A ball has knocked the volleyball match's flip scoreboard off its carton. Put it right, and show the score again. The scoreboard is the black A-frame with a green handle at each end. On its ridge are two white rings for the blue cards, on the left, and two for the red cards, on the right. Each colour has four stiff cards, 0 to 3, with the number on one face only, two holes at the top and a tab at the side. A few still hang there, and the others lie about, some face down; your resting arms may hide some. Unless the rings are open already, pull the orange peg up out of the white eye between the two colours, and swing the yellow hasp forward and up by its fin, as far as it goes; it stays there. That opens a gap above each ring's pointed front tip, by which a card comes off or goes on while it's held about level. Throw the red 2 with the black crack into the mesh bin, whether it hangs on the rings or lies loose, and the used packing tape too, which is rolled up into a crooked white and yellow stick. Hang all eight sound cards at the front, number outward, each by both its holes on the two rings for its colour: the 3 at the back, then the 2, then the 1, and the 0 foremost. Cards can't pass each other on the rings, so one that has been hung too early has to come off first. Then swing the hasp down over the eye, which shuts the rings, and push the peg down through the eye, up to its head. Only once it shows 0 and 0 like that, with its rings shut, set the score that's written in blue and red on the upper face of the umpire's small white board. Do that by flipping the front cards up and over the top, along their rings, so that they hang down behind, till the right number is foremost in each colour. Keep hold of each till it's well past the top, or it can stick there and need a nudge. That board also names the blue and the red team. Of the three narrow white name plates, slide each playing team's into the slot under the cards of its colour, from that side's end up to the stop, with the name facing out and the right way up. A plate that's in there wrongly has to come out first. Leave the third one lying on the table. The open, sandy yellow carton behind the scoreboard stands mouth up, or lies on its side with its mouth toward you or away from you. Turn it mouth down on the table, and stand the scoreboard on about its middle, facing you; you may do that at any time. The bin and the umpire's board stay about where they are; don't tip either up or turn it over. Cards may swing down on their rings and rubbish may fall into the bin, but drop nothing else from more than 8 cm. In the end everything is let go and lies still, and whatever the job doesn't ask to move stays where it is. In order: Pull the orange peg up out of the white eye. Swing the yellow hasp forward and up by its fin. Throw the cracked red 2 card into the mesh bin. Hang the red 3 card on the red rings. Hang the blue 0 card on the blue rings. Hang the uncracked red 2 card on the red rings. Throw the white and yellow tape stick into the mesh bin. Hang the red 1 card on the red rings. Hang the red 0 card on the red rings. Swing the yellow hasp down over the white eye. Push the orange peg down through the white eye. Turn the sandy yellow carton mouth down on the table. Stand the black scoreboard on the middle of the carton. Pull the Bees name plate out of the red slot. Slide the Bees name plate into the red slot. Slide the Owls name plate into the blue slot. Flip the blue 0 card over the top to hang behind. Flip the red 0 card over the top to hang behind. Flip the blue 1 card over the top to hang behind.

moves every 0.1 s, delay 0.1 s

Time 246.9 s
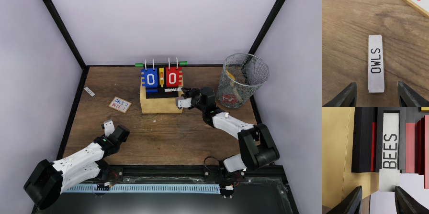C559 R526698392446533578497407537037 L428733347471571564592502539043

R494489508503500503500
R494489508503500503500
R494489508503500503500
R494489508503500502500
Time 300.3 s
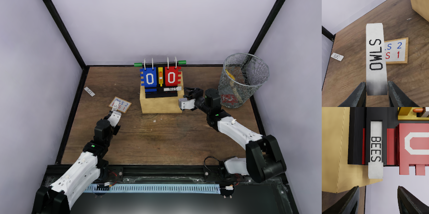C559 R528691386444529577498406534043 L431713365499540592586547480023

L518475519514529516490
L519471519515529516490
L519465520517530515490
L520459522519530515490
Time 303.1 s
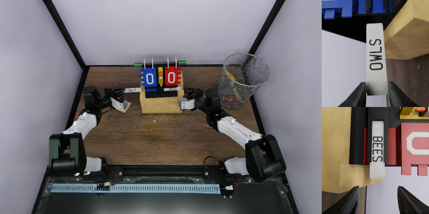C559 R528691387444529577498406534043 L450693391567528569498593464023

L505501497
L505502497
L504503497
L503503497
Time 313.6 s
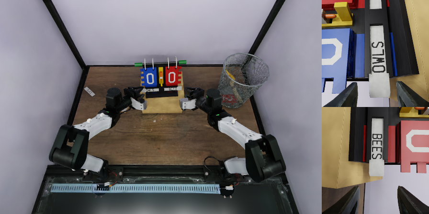C559 R530691387444527578497405531043 L474692391567524570500595468041

R503484500521482495500 L478502478506507504500
R499485501523480495500 L483506482510511506500
R496491502523479494500 L490508489514515507500
R494497502523479494500 L496505493519517508500
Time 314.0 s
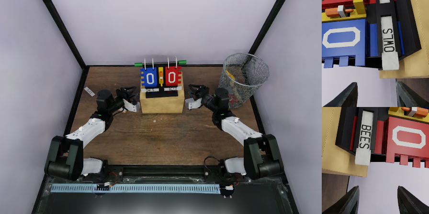C559 R534687389436515575491401512043 L466688387568520571498597475041

R494497502524479493490 L500501497523519508500
R494495501525479494490 L502501498524520508500
R495493502525480494488 L502500498526520508493
R495490503526480494494 L502496499527519508493
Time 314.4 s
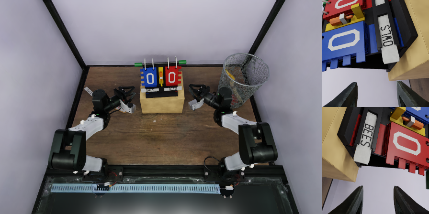C559 R535688391425506566486401492033 L464689388576512564491599492041

R495487504527480494494 L503491500529519508488
R495484506529480494500 L503488501531519507492
R495486505528481494500 L503488500531519507492
R495489505527481494500 L502491499530518507500
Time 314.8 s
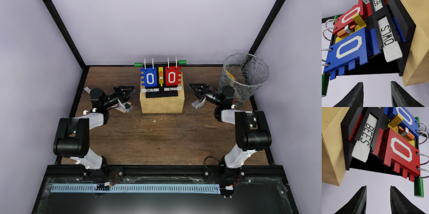C559 R535687393415496553484407468026 L464688390585503553486598516028

R495491504526482494500 L501492498529518508500
R495492504526482493500 L501492499529517508500
R493495504525483493500 L501495500529517508500
R491496505524483492500 L502499500527516508500
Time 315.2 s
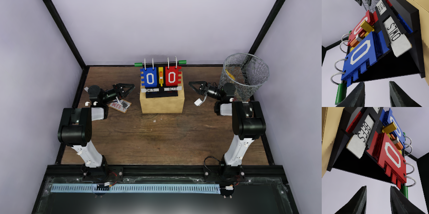C559 R534685395407490536487418444026 L464685392592495538487589543025

R488499505522483492500 L504501500526516508500
R486501506520484492500 L505501500526515509500
R484503504515486494500 L507502500524514509500
R483505502510489496500 L508505500520512508500
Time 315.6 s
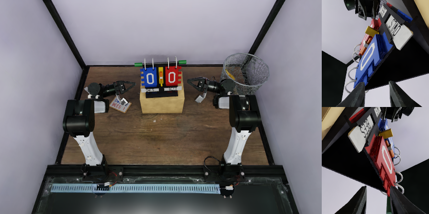C559 R532682398402490518492436423026 L466682393598494521490572569025

R484506501506491497500 L508508500515510507500
R486506501502493498500 L509510500510508505500
R491505502500496499500 L510511500507506504500
R494505503 L512511500505506503500
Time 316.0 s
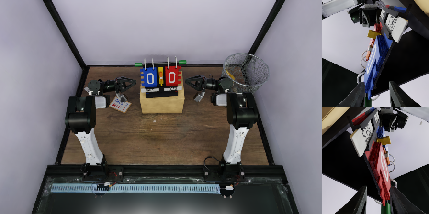C559 R530683397401491511496442419026 L467681394599496513492562578025

R495505504 L513512501503505502500
R495505504 L510513502500504502500
R495505504497499500500 L507514502498502501500
R495505504497499500500 L504513502497502501500
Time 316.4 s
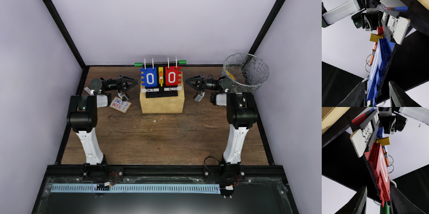C559 R529683397401492511496442418026 L469681394600497509494556582025

R496503503 L503512502497501500500
R498502503 L503512502497501500500
R500502502 L503512502496501500500
R500501502 L503510501496501500500
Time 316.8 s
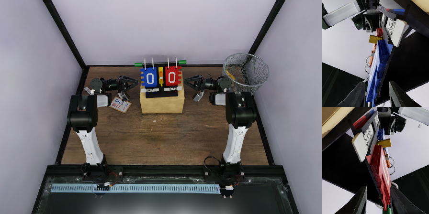C559 R528684398401492510497441419026 L469683394600498508495557582025

L503506500
L501502500
hold
hold
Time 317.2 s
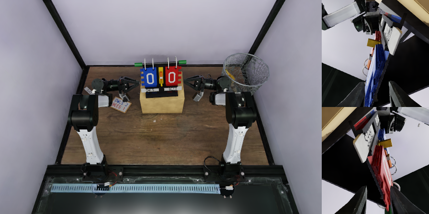C559 R528684398401492510497440420026 L470684394600498507495558582025

hold
hold
hold
hold
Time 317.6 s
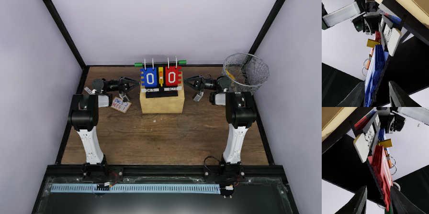C559 R528684398401492510497440420026 L470684394600498507495559581025

R497500500501499500500 L503501500
R494500499 L507501500501502500500
R490500498501497500500 L510501500
R489500497500497500500 L512501500501503500500
R490500498 L511500499501503500500
R493500499500498500500 L508499501
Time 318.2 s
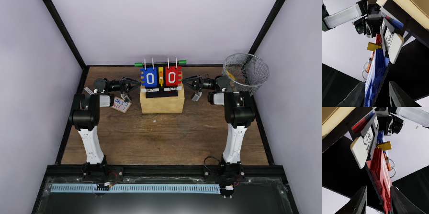C559 R525684398401492507499441419026 L473685394600498505497559580025

R493500499 L508499501
R493500499500498500500 L509499500501502500500
R493501499 L508498500
R496500500 L506498501
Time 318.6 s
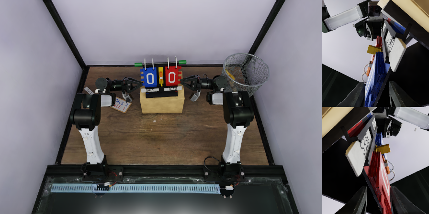C559 R523684397400492505501441419026 L475685394600498502499559580025

R498500500 L503499501
L501499501
L501499501
L501499501
L501499501
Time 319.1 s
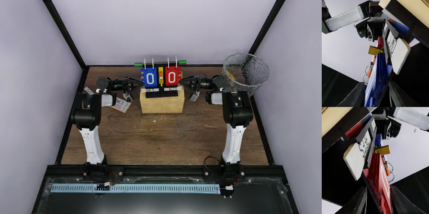C559 R522684397400492505501441419026 L476685394600498502499559580025

hold
hold
hold
R500498497500499500492 L501497498500500500491
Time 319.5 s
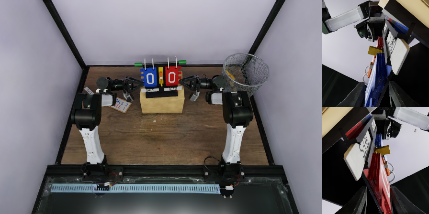C559 R522684397400492505501441419026 L476685394600498502500559581025

R501496493500499500492 L501495494500500500491
R501493489500499500486 L501491490500500500486
R501490484499498499491 L501487485500500499491
R502486479496497499493 L501483480497500499493
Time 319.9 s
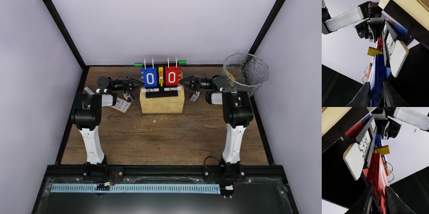C559 R522684397400492505501441419011 L476685393600498501500559581010

R502481475494497499500 L500482478495500499500
R502478474488496499500 L500477477489500498500
R502477474482496499500 L500475477483500498500
R502476475475496499500 L500474478476500497500
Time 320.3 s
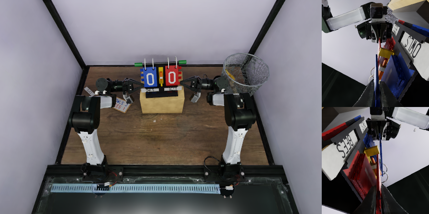C559 R523681392400493503502437422004 L477681389600498501501563578004

R502474476471496499500 L500473478472500497500
R502472477468496500500 L500471480470499496500
R502471479468497500500 L500470481469499496500
R502469481468497501500 L500469483468498496500
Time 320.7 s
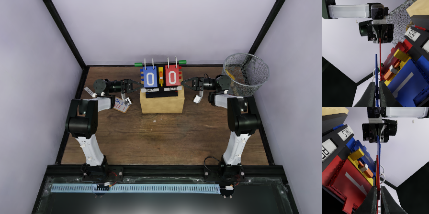C559 R523675387400494501504420441004 L477675383600497500502579561003

R502467481469498501500 L499470486466498497500
R502465484469498501500 L499471488465498497500
R502464486470499501500 L499472490465499498500
R501464489469499501500 L500473493465499498500
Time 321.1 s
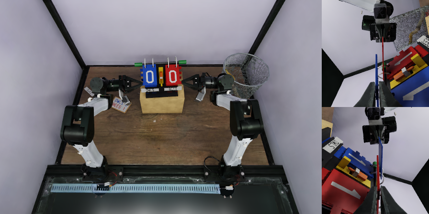C559 R523667383400494500506405469004 L477665380600496502503594533003

R501465493468499501500 L500472495466500498500
R501466497467499501500 L500470498466500498500
R501466499466499500500 L499468500467499498500
R501466500466499500500 L499468502466499498500
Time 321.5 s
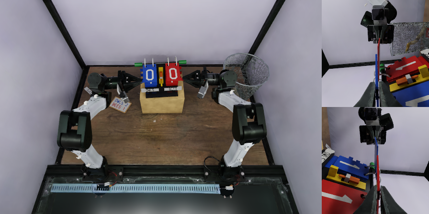C559 R523659383400494500506400496004 L477658380600496502504600504003

R501466501466499500500 L498468502466499498500
R501468503466499501500 L498469505466499498500
R500470504465498501500 L498471507465499498500
R500472506465499501500 L498472508465499498500
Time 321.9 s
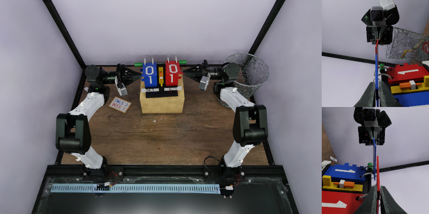C559 R523651385400494501506403522004 L477651381600497502504598479003

R500473509466499500500 L497473510465498498500
R500475512467499500500 L496476512466498498500
R500476514467499500500 L496477515466498498500
R500479516467499500500 L495479518467498498500
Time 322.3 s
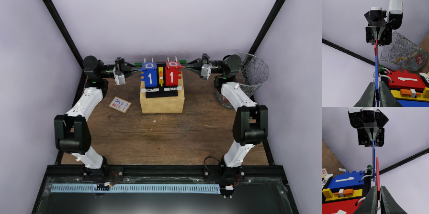C559 R523644388400494501506414550004 L478644384600497503504587450003

R500480516467499500500 L495481520467498498500
R500482518467499500500 L495483520467498498500
R500483519467499500500 L494485521467498498500
R500485520467499500500 L494487523467499497500
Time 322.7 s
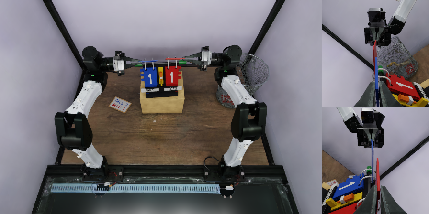C559 R522638395400495502505435576004 L478637390600497503504566425003

R500487520467500500500 L493488525467499497500
R500489521467500500500 L492490526467499497500
R500490522467500500500 L492492525467499498500
R500493524467500500500 L491495526467499498500
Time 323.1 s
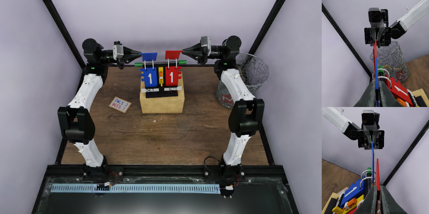C559 R522635401400496502504459591004 L478634398600497504505542409003

R500495525467500500500 L491497526466500498500
R500497526467500501500 L491499527466500498500
R500498526466500501500 L491501527466500498500
R500501526467501501500 L491503526466500498500
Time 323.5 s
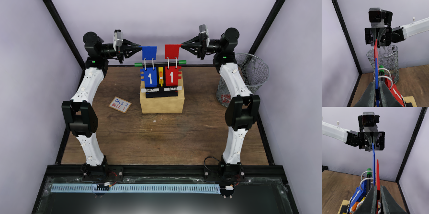C559 R521634410400496503503487599004 L478633407600497505505514401003

R500502526466502501500 L491504526466500498500
R500502525467502502500 L491507526466500498500
R500504527466503503500 L491509526465499498500
R500508528466504503500 L491512526466499497500
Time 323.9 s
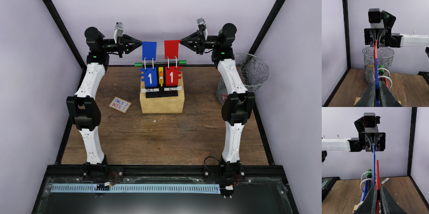C559 R521635416400497503503513599004 L478634414600497505505489401003

R500509528466505504500 L491513526466499497500
R500509526467505504500 L491515526466499497500
R500510525468505505500 L491517525466499497500
R500512524468505505500 L492517522467499497500
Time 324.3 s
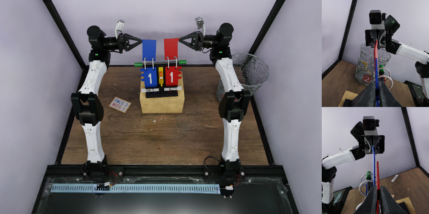C559 R520639423400496507504542591004 L477638422600497506504459409003

R500515523468504505500 L492518520467498497500
R500515521469503505500 L492520519467498497500
R500515519471503505500 L492520517468498497500
R500510514478503504500 L493514512476499497500
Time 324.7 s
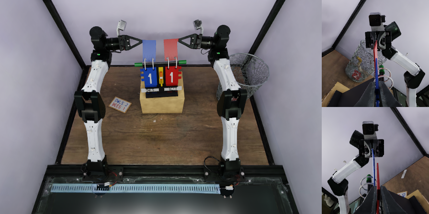C559 R520646430401496511504571570004 L476645428600497509504431427003

R500506511482502504500 L493512509479499498500
R500505509485502504500 L493509507482499498500
R500506508486501504500 L494507505485499498500
R500506507488501503500 L494507505486500498500
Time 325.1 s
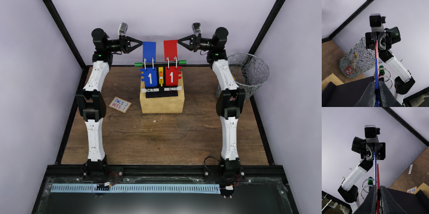C559 R520649433401495512503583555004 L476649430599497510504419442003

R500505506490501503500 L494508505487500498500
R500506506490501503500 L494508505488500498500
R500506506490501503500 L494507504490500498500
R500505505492500502500 L494505503492500499500
